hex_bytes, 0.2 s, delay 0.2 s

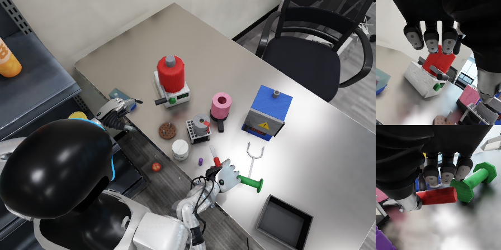R 96 735 227, -21 70 68, -93 6 -36, 16, tips 14 -89 134, 13 -119 134, 15 -88 86, 26 -92 78, 38 -100 70. L -163 649 356, 84 54 -3, 24 -32 92, 70, tips -4 61 132, -4 156 130, 11 95 81, 26 99 78, 41 102 69. Camera 781, 0 89 45, 100 0 0

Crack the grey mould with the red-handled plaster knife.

85583B80888980A87DFFF8008008008008008008008008008008008008008008008247EE7BE7B58167F6312800800800800800800800800800800800800800800800
